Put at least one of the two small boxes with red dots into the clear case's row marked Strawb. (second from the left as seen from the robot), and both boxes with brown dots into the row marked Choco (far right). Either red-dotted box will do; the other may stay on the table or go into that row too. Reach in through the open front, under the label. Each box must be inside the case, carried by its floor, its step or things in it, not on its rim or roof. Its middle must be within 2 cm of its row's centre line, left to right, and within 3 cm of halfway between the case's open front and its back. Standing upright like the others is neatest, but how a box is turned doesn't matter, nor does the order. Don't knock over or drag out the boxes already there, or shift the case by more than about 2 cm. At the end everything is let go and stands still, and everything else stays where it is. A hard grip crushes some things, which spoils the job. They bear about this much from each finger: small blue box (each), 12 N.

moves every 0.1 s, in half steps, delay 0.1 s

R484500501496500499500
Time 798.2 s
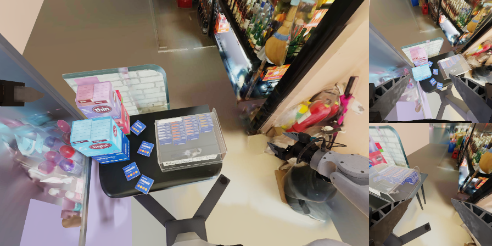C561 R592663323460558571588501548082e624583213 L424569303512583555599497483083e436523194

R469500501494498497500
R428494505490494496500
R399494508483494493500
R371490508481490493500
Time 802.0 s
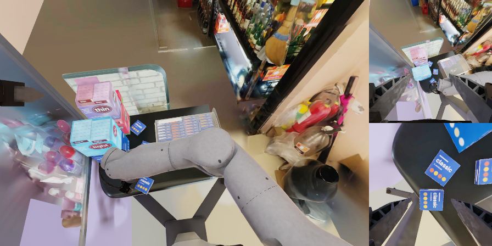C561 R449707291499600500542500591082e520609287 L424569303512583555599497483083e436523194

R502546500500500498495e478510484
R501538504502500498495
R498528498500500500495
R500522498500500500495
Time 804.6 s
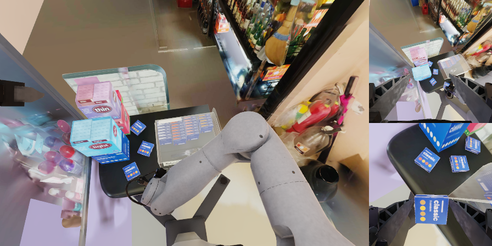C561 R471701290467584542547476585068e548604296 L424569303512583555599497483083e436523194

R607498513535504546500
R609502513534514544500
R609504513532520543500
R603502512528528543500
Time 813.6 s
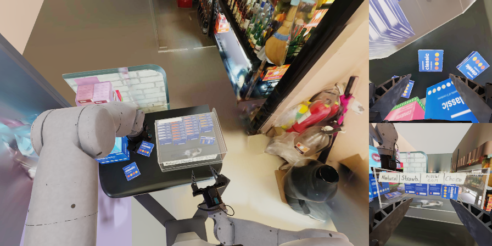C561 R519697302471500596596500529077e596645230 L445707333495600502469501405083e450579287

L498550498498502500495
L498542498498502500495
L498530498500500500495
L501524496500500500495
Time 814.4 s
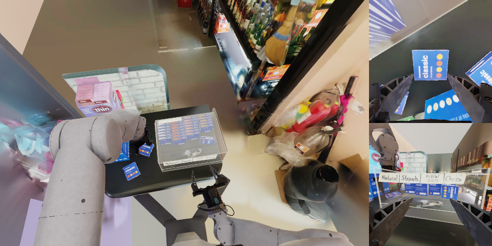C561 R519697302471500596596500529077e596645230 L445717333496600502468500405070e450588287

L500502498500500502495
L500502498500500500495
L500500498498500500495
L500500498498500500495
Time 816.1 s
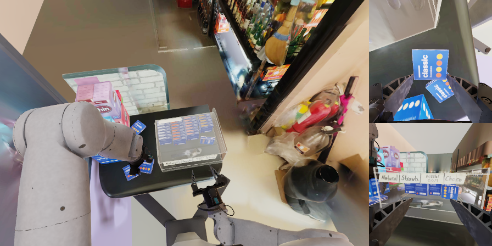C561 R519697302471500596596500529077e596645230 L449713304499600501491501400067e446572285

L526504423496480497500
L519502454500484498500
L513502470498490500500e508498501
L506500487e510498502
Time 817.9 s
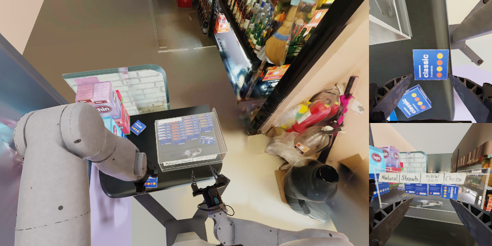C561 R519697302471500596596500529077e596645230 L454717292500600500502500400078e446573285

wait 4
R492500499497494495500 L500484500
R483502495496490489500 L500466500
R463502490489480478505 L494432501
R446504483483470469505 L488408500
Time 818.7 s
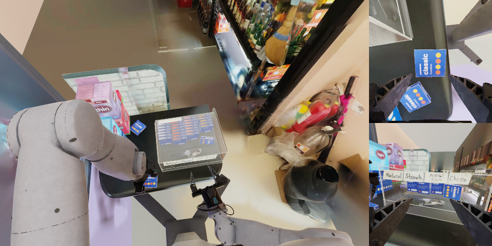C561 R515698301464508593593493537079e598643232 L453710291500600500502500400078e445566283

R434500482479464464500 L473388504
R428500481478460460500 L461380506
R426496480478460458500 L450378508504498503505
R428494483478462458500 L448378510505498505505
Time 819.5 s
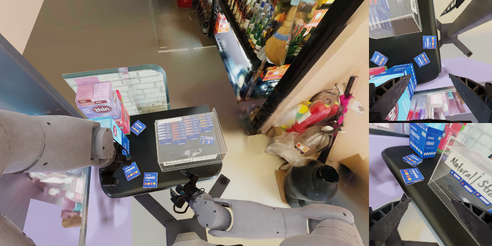C561 R488704289452570553545468583081e595641249 L436662292496600500502500400082e443530255

R408484479477474454500e373516626 L448382510505498505500
R408484481479476454500e338446703 L449384512508500503500
R410488492480468444500e302384728 L457402514506500503500
R407490501476464433500e251316720 L464418512506498503500
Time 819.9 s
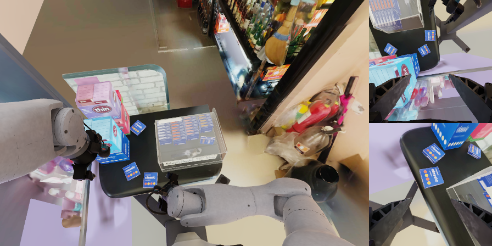C561 R474704282466588532527477594081e571637270 L426640292493600501502501400082e444521239

R407488526474462431500e230270682 L476446510
R408480554474464435500e221244624 L482466509
R421470589483474453500e273278553 L491484505
R432466601492486474500e338348499 L497494504
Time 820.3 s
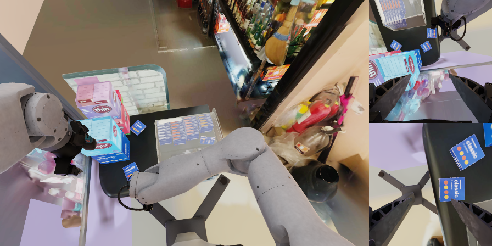C561 R460705283494600504501496600081e539612292 L422633293492600503502503400082e444519233

R457478570494492487500e404416481
R472486546497496493500
R487494520
R495498507
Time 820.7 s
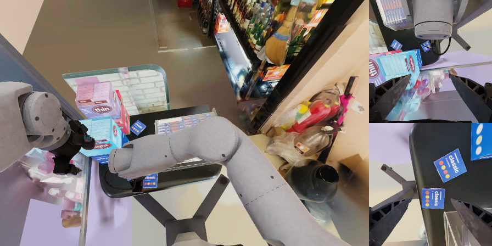C561 R455703292500600499498501600082e522597291 L422633293492600503502503400082e444519233

hold
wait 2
R500510502
R502524502
R502540500
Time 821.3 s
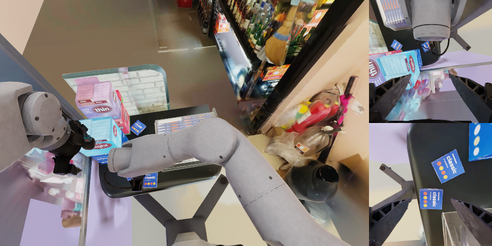C561 R455705293500600500498500600082e520598290 L422633293492600503502503400082e444519233

R500548498e476514484
R501546496500500500495e476512484
R500538498502500500495
R499530496500500500495
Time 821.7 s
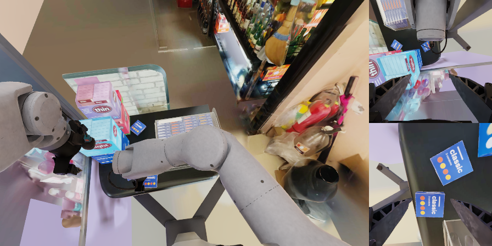C561 R455713293500600500498500600078e518601288 L422633293492600503502503400082e444519233

R501524496500500500495
R499512496498500500495
R498506498498500500495
R498502500500500500495
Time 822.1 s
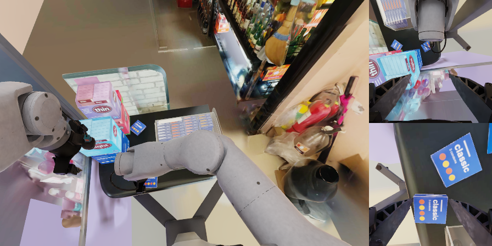C561 R455716293500600500498500600072e517604287 L422633293492600503502503400082e444519233

R499502496500500500495
R499502496500500500495
R499500494500500500495
R499500496500500500495
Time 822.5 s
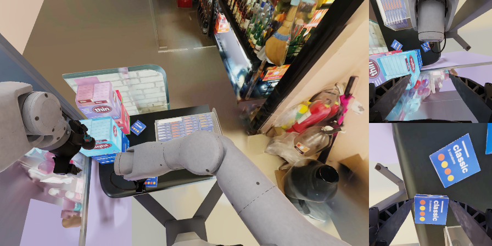C561 R455716293500600501498499600068e516604287 L422633293492600503502503400082e444519233

R499500496498500502495
R501502496498500502508
hold
hold
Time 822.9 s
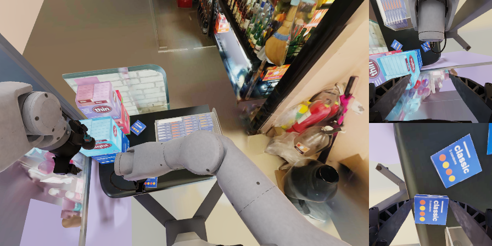C561 R455716293500600500498500600068e517603287 L422633293492600503502503400082e444519233

hold
R503484496
R503466494502500500500
R518446489517504505500
R535436481531508511500
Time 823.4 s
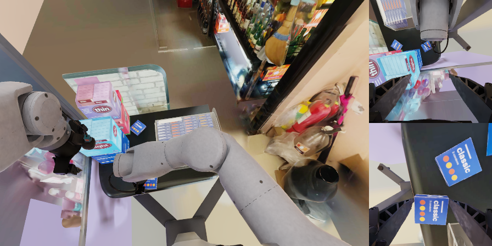C561 R456711291499600505500495600068e522600290 L422633293492600503502503400082e444519233

R561444475532512525500e586452546
R575456486536518540500e603464543
R592474504531522545500
R590488508524524550500
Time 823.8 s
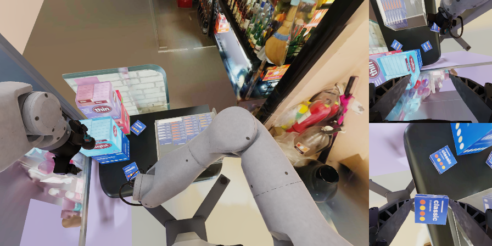C561 R466702288473591531516472595068e539596296 L422632293492600503502503400082e444519233

R593496515522526552500
R593502511520526552500
R593502513520528552500
R591502512518528551500
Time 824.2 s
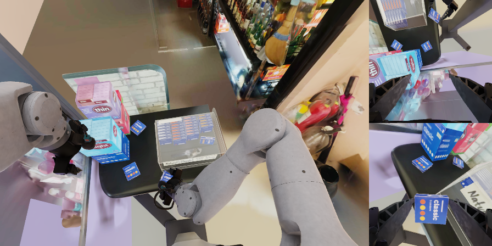C561 R481699292446566553545469584068e560605296 L422632293492600503502503400082e444519233

R587502514519530549500
R586502520519532549500e588586445
R580500517519534549500e590590429
R585498524517540549500
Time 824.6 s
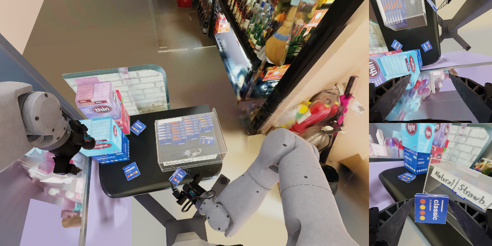C561 R495695296439532573571481568068e575620287 L422632293492600503502503400082e444519233

R576498520517538545500
R568496521518536541500e567580393
R560504520518532529500
R560512518516532517500
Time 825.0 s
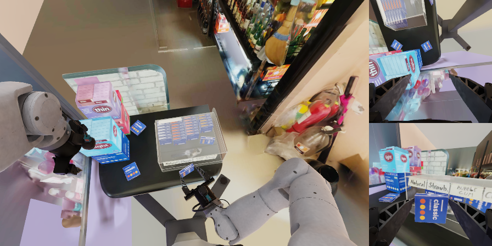C561 R507692300452503588588498548068e586634271 L422632293492600503502503400082e444519233

R539510510511522510500e521542420
R525508506505516505500e511528443
R516506502504510501500
R508504501
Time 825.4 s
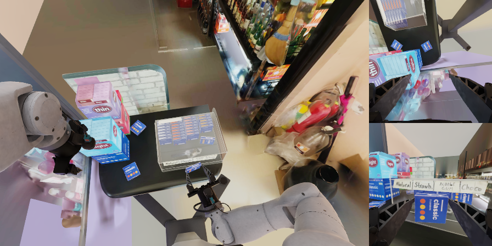C561 R512693302462495592593500538068e590641258 L422632293492600503502503400082e444519233

hold
R501498504
R502498502
R502498502
hold
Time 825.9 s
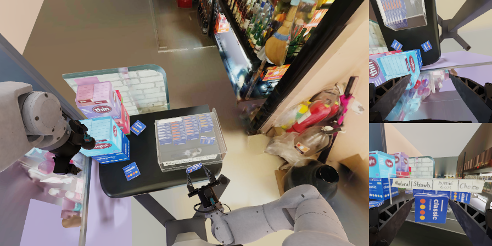C561 R512693302463495593593500537068e589642258 L422632293492600503502503400082e444519233

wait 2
R494500515
R487500530
R480496551500504502500
R474496561500506502500e487512490
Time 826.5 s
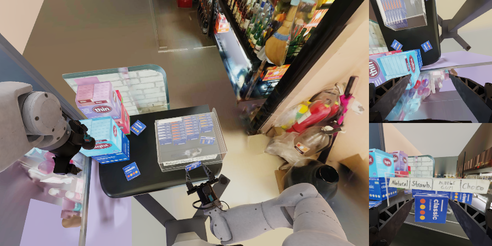C561 R510694307464496593593500536068e587643258 L422632293492600503502503400082e444519233

R466500561502508500500e479522480
R475516555500512500500
R464516547500514502500
R460512546500516502500e442532485
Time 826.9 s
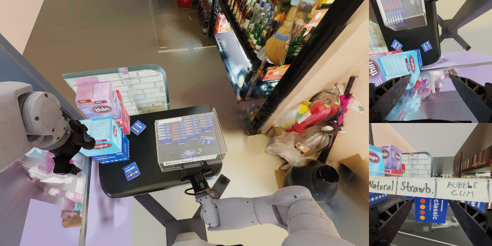C561 R504696319471495596596499529068e581647257 L422632293492600503502503400082e444519233

R459506544500516502500e441532478
R466512537498518502500
R471508532500514500500
R479502531500508500500
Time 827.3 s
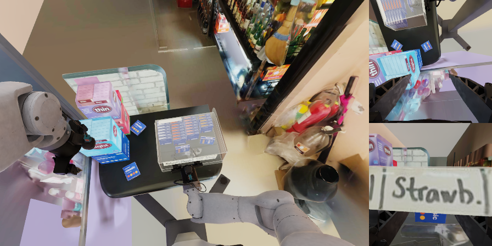C561 R497697327482495598598500518068e571651255 L422632293492600503502503400082e444519233

R487502528e478510488
R492502525500502502500e484510483
R501508508
hold
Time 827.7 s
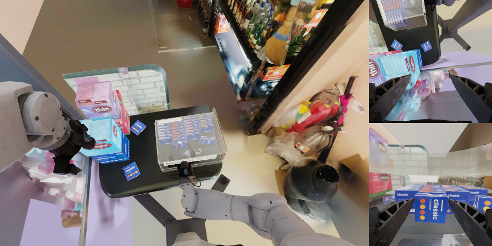C561 R496698332484495599599500516068e566653254 L422632293492600503502503400082e444519233

hold
hold
R500500500500500500514
R500500500500500500514
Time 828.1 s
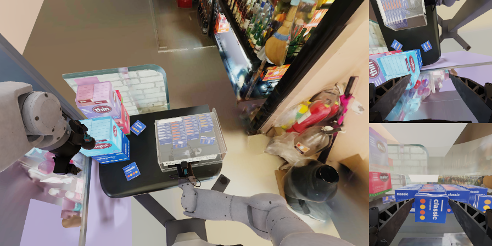C561 R496698332484495599599500516072e566653254 L422632293492600503502503400082e444519233

R500500500500500500509
hold
hold
hold
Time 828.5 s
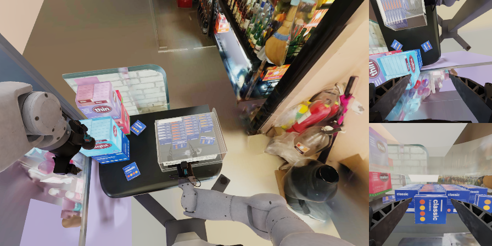C561 R496698332484495599599500516081e566653253 L422632293492600503502503400082e445519234

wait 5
R501500492 L511512506502498502500
R503498482 L523522510506498503500
R506498464 L551552512508496503486
R509500453 L572576519512492502486
R529504444498486498500e560496465 L579596525514494502480
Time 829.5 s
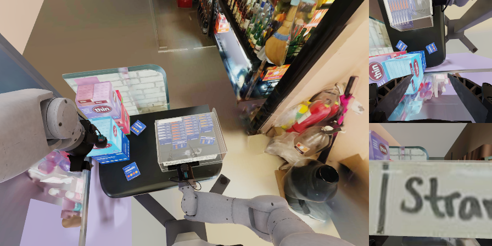C561 R497697326485495599599501515081e571653251 L431641299490599512507513401069e447521240

R546504440496474497500e594482466 L574602530514492504487
R570508426494476497500 L559610538512492502483
R570502414494476497500 L545614546512492502489
R557502418494480497500 L526616555512490500487
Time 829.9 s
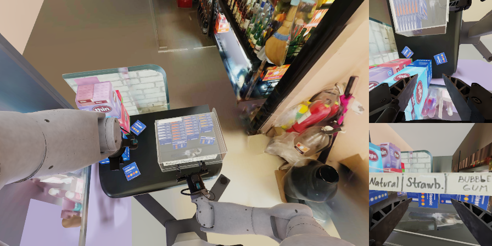C561 R505697311467497594594501533081e585649246 L443661309486596524515526405047e449531257

R549502433495486495500 L515618559512492498492
R530500454496490497500 L500616565512492498489
R519500469498494498500 L496616566511492498493
R510500485 L493610570511492498491
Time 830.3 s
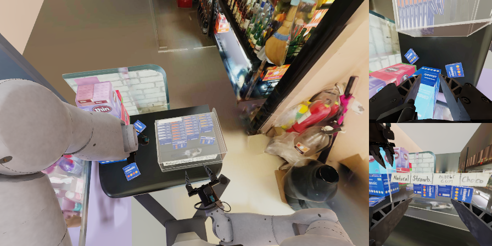C561 R512697302460500592592500540081e595644243 L444684324486593534521536409034e448549275

R505502493 L489606571511492498494
L485594570509496497500
L479584570507498497500
L476568565506498499500
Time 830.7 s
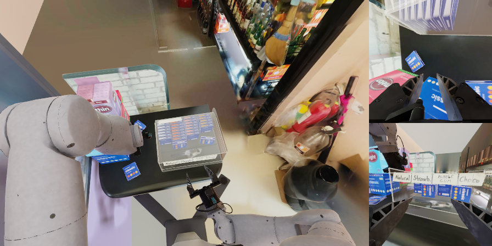C561 R513697301460500592592500540081e596644242 L441702340487591540525542413028e447569284

L477558557506500499500
L484542538
L486528522
L494514509
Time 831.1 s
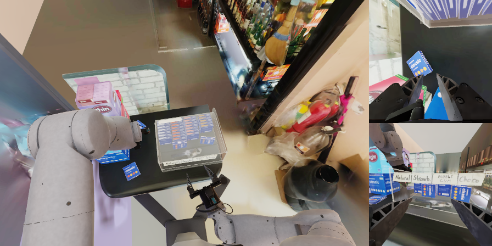C561 R513697301460500591591500540081e596643242 L438710349487590543525545414028e446581287

L498506502
L498504498
L498502498
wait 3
L498514502500500498490
L497524508500500498490
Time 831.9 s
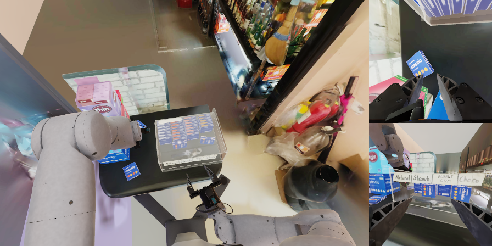C561 R513697301460500591591500540081e596643242 L438712350488590543525545414024e446584287

L494524509500500500495
L494518509
L497512506
L500508502
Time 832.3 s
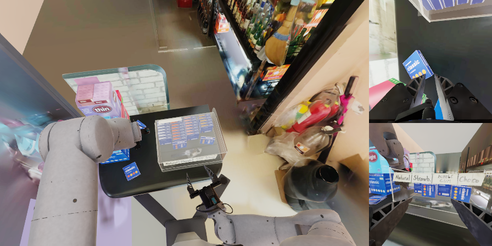C561 R513697301460500591591500540081e596643242 L437716351488590543525544414019e445588287

hold
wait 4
L501502496
L501502494
L501504492
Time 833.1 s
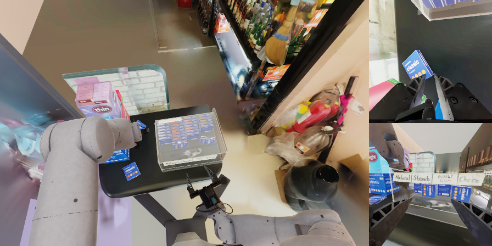C561 R513697301460500591591500540081e596643242 L437716351488589543525545414019e445588287

L504504490
L504504488
L504504488
L504504490
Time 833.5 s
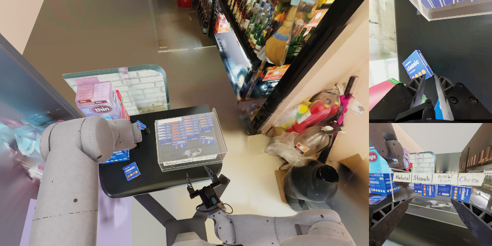C561 R513697301460500591591500540081e596643242 L437716351488589544525546415019e445588287

L501504492
L501504492
L503504492
L503504494
L501504494
L501504494
L501504494
L502504490
L504504488
L504504486
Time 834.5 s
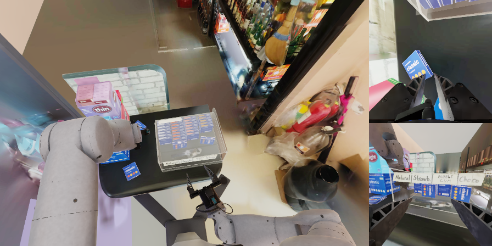C561 R513697301460500591591500540081e596643242 L437716350488589544525545414019e445588287

L502504486
L502506486
L502506486
L502504486
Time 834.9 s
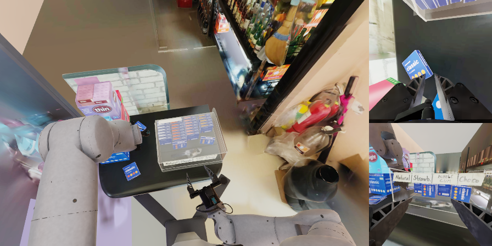C561 R513697301460500591591500540081e596643242 L437716349488589544525546415019e445587287

L502504484
L502506484
L504506485e512498502
L504506485e512498502
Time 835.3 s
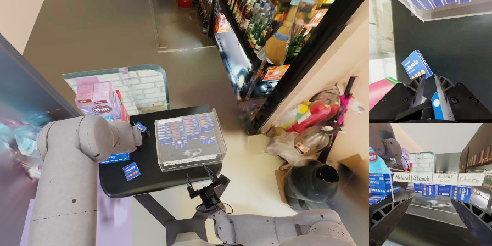C561 R513697301460500591591500540081e596643242 L437716347488589544526546415019e446586287

L502504484
L502504484
L502506484
L502506484
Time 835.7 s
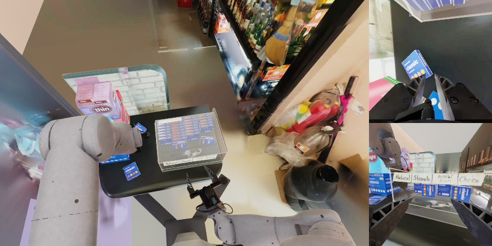C561 R513697301460500591591500540081e596643242 L438716346488589544525546415019e447586287

L502506484
L502498486
L502490488
L501490494
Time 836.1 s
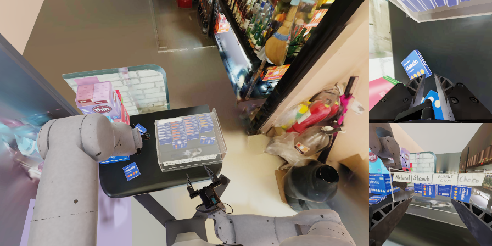C561 R513697301460500591591500540081e596643242 L438716343488590542525544414019e447585287

L499492504
L498492510
L498494510
L498494510
L499494508
L499494508
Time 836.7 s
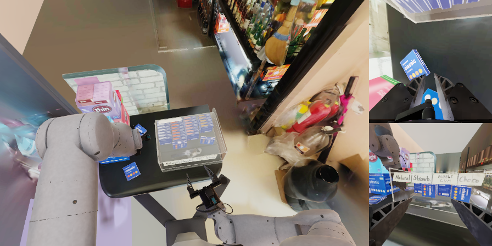C561 R513697301460500591591500540081e596643242 L438715343488590542525544414019e447584287

L499498506
hold
hold
hold
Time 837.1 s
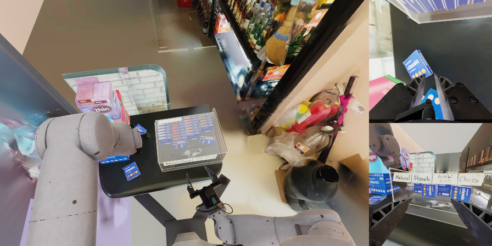C561 R513697301460500591591500540081e596643242 L438715344488589543525545414019e447584287

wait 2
L497500504499502504500
L493500509497504506500
L494502511497504506500
L493502509
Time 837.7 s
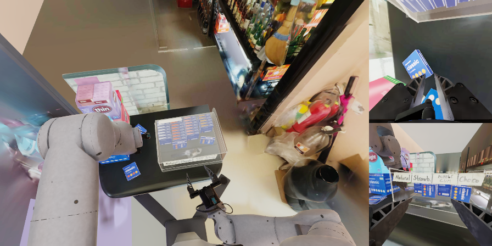C561 R513697301460500591591500540081e596643242 L437715345486590542523544413019e447584287

L498506502
L498506500
hold
hold
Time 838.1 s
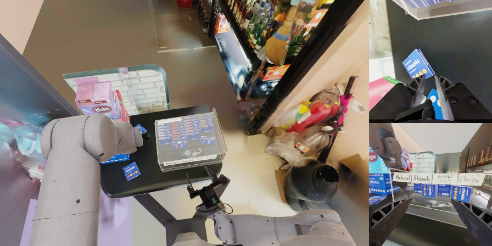C561 R513697301460500591591500540081e596643242 L437716345486590542523544413019e448585287

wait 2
L500502498
L503502496
L503502494500502500500
L503504492
L504504490
L506506489
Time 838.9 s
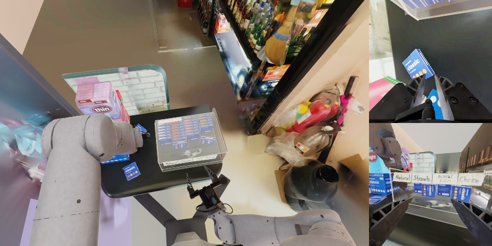C561 R513697301460500591591500540081e596643242 L437716345486589543521545413019e448585287

L506506485
L507506483
L509506481496502497500
L509506479
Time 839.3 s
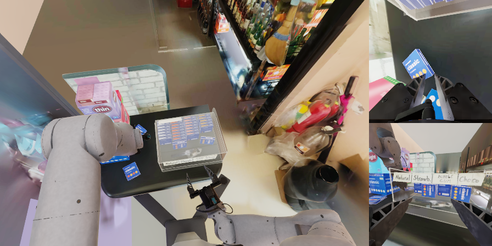C561 R513697301460500591591500540081e596643242 L437716344486589543521545413019e448585287

L509506479
L509506479
L509506479498502498500
L511506480
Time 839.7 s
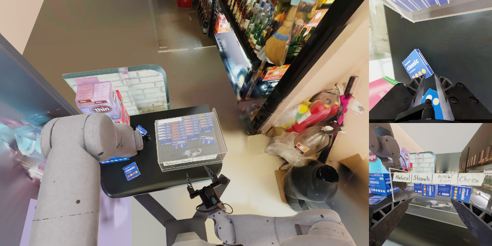C561 R513697301460500591591500540081e596643242 L438716342487589544520546413019e448584287

L509506479
L509506479
L511506480
L511506480
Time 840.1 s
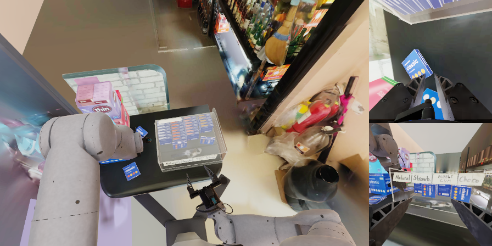C561 R513697301460500591591500540081e596643242 L439716341487589544520546413019e448584287

L511506480496502497500
L512506478
L512506478e512496502
L511506480e514498502
